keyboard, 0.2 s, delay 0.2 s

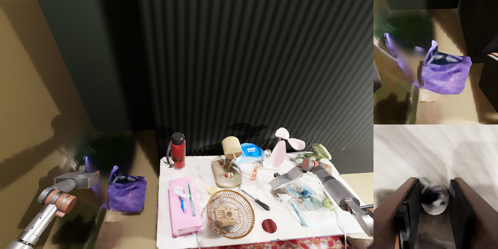R 531 922 535, -8 98 19, 93 0 36, 20. L -467 776 505, -2 67 75, 100 1 2, 72. Base. Camera 939, 1 66 75, 100 -2 0

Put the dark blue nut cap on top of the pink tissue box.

R> a3 r26 s1 x8 B 0 0 0.1
